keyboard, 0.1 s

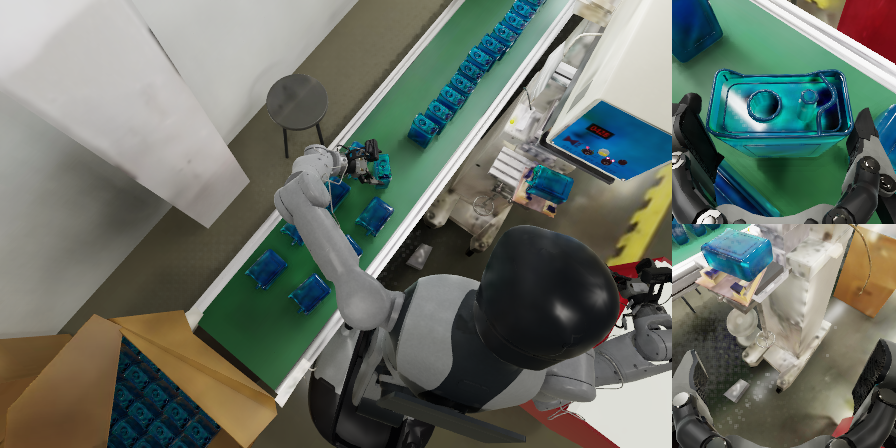R 835 1050 154, -6 28 96, 100 -1 7, 121. L 158 1183 494, 91 41 9, 9 1 -100, 103. Camera 1290, 0 97 24, 100 0 0

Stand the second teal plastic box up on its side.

L> f1 x41
